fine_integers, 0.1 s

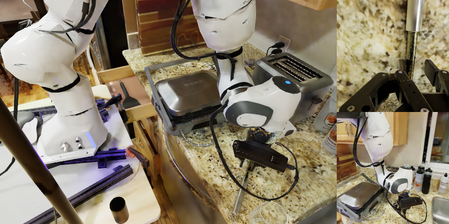R 464 -295 18, -3 1 -100, -62 78 3, 31. Camera 38 -569 664, 31 67 -68, 91 -42 0
46435,-29504,1779,10265,-29439,-291,3112

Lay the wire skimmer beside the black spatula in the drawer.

47103,-29853,943,10228,-29643,-56,58
